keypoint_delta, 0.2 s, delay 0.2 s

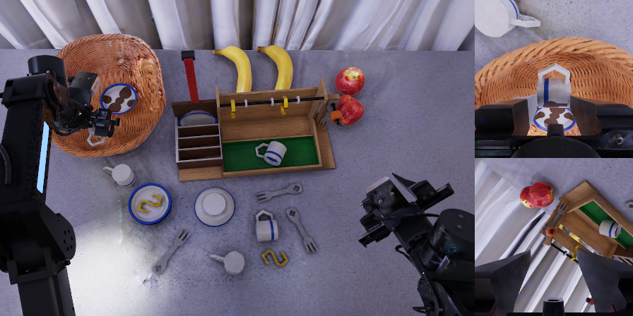R 282 614 209, -12 50 86, -74 53 -41, 54. L -318 723 396, 9 95 29, -99 5 16, 44. Camera 804, 1 92 40, 100 -1 0

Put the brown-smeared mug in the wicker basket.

R499496501502496502495500498 L497525505536494504449500518
